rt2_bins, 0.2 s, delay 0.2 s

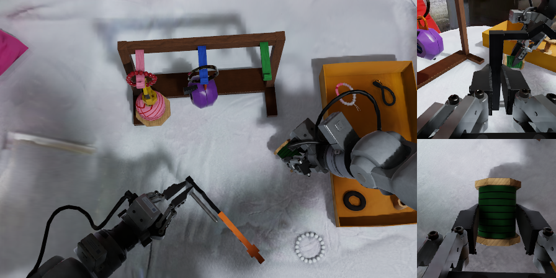R 516 -115 45, 27 40 -88, 71 -69 -10, 38. L 401 94 180, 70 -69 -20, -70 -71 -1, 12. Camera 146 40 1229, 32 2 -95, 7 -100 0

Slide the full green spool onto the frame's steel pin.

0 112 135 136 137 141 130 255 128 128 128 128 128 128 255
